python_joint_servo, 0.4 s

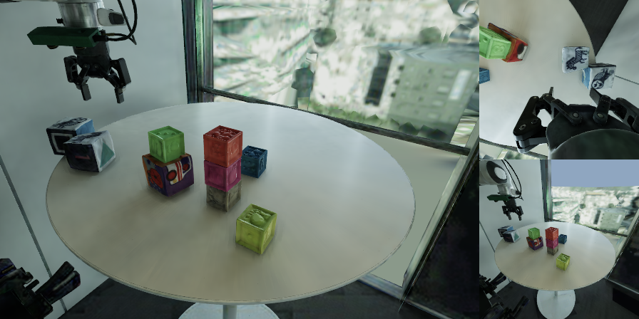R joints 16 14 10 -117 -5 132 8, 535 258 148, 3 -1 -100, -39 92 -2, 87. Camera 146 -404 386, 73 47 -49, 56 -83 4
arm.servo_j([0.280, 0.241, 0.181, -2.043, -0.091, 2.297, 0.138])
arm.gripper.move(0.087)

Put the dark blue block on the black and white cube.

arm.servo_j([0.126, 0.306, 0.092, -1.996, -0.036, 2.297, -0.049])
arm.gripper.move(0.088)
